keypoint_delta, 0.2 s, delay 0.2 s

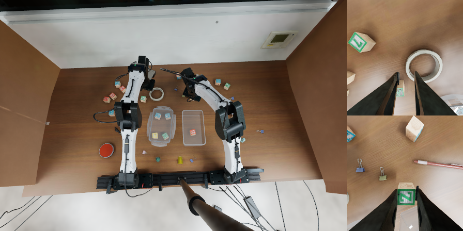R 121 842 451, 11 96 26, 90 2 -44, 28. L -153 859 518, 5 98 17, 96 0 -28, 27. Camera 918, 0 93 36, 100 0 0

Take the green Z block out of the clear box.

R499531500509500493490499503 L500500500496500501504500499
